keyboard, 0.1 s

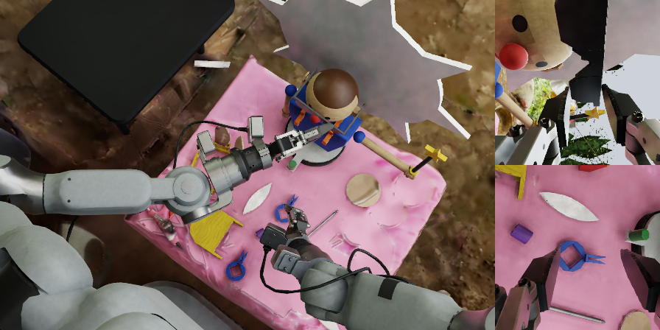R 77 1163 189, -17 80 58, 39 -48 78, 56. L 152 954 326, 92 2 39, 7 -99 -13, 28. Camera 1275, 0 97 26, 100 0 0

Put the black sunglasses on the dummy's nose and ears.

L> d1 f1 w1 k1 l1 x28
